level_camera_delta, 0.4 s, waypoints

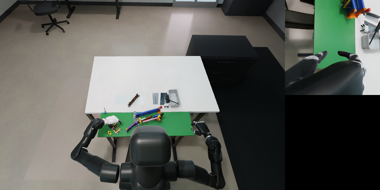R 397 1078 420, -44 82 36, -2 -41 91, 23, tips 2 91 166, 2 134 185, -10 96 122, -27 101 119, -48 106 117. L -211 1185 466, 25 95 -21, 70 -3 71, 59, tips -5 89 166, -4 163 173, 7 110 114, 24 113 115, 42 111 114. Camera 1249, 1 83 56, 100 -1 0

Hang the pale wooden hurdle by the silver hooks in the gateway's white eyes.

R500500500500500500504t500500500i500500500 L475513501524508528506i500500500
